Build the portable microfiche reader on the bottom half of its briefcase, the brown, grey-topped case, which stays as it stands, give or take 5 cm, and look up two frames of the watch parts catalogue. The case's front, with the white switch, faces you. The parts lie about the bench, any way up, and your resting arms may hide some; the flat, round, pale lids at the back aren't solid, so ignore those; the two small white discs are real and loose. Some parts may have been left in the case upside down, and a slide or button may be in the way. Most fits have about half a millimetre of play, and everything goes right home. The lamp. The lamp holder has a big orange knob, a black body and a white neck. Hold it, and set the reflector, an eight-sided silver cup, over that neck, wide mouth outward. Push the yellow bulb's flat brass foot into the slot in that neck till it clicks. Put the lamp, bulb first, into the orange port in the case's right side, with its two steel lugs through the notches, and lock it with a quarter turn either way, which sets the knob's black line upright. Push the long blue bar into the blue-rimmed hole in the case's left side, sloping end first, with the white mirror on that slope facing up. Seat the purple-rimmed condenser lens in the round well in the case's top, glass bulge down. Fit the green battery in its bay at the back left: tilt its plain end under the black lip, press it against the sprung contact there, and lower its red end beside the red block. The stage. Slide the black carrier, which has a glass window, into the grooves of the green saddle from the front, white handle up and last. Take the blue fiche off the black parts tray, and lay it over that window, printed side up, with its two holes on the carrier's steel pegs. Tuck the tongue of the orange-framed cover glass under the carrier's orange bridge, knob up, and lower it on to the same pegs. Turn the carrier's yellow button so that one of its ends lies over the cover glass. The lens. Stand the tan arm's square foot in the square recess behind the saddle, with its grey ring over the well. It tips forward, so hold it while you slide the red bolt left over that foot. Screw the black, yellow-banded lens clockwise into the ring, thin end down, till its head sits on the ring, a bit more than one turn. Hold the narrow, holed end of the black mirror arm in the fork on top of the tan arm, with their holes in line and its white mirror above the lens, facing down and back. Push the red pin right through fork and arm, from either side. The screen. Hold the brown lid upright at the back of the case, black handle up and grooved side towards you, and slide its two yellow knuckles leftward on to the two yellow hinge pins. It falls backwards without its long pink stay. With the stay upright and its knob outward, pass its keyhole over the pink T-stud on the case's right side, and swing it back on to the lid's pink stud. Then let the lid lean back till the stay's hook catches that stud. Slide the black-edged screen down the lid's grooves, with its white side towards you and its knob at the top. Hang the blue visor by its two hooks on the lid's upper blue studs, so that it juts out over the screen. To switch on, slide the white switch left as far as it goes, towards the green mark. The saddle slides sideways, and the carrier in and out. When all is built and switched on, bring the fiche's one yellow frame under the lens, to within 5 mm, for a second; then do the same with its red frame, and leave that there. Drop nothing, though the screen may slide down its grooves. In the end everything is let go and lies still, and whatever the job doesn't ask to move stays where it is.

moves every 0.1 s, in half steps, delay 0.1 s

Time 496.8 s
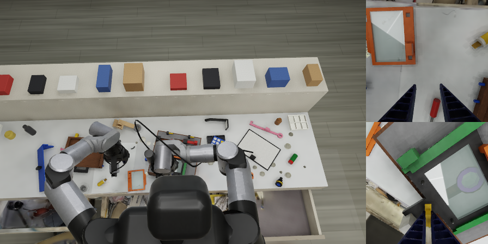C566 R488818322500600501567499574009e546729317 L424823336504597474401501489037e398718301

R500500498500464498500
R500500498500464500500e500504498
R500500500500464500500e502506498
R500500500498464500500
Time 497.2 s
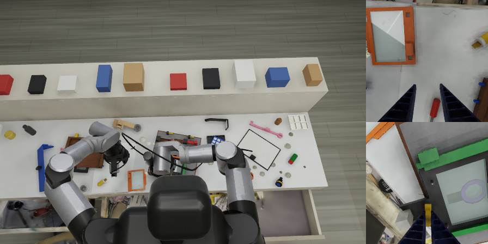C566 R488818322500600501544499590009e545729317 L424823336504597474401501489037e398718301

R500500500500464500500
R500500500500464500500
R500500498500478500509
R500500500500496500509
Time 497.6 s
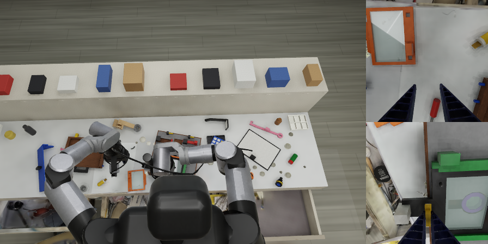C566 R488818321500600500520500598010e545729317 L424823336504597474401501489037e398718301

R502500500500500500506
hold
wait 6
L496494502500482498500
L492488504500466496500
